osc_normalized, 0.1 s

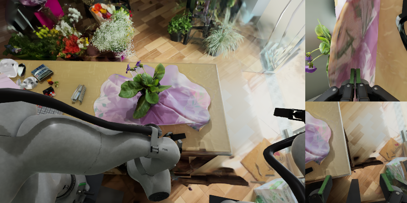R 351 -442 411, 49 -1 -87, 0 -100 1, 85. L 305 27 155, 84 19 -51, -50 -10 -86, 0. Camera 11 -18 976, 47 9 -88, 18 -98 0

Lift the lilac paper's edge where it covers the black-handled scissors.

[0.000, 0.000, 0.000, 0.000, 0.000, 0.000, -0.99, 0.079, 0.013, -0.079, -0.019, 0.047, -0.003, 0.99]
